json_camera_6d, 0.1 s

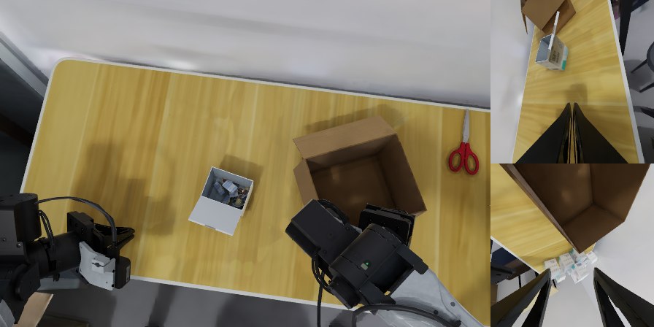R 226 106 679, 53 -15 84, 9 -97 -23, 59. L -203 120 765, 69 -14 71, -10 95 29, 6. Camera 862, 0 -25 -97
{"right": {"position": [0.226, 0.106, 0.679], "rotation": [-0.845, -0.196, 0.498, 0.087, -0.968, -0.234], "gripper": 0.059}, "left": {"position": [-0.203, 0.120, 0.765], "rotation": [0.718, 0.274, -0.640, -0.102, 0.951, 0.293], "gripper": 0.006}}

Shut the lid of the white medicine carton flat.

{"right": {"position": [0.213, 0.094, 0.670], "rotation": [-0.832, -0.499, 0.243, 0.352, -0.813, -0.463], "gripper": 0.060}, "left": {"position": [-0.203, 0.120, 0.765], "rotation": [0.718, 0.275, -0.640, -0.102, 0.951, 0.293], "gripper": 0.005}}
